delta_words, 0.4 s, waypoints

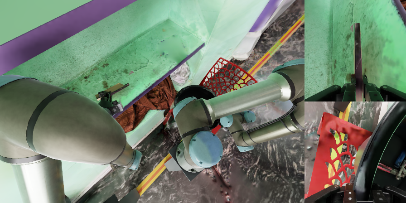R 490 1114 366, -30 93 20, -77 -36 53, 19. L -232 697 380, -9 52 85, 30 83 -47, 13. Camera 745, 0 90 44, 100 0 0

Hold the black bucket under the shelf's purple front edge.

R left 1 down 5 near 3 tipleft 1 close 19 L right 1 down 5 away 1 tipaway 0 close 13
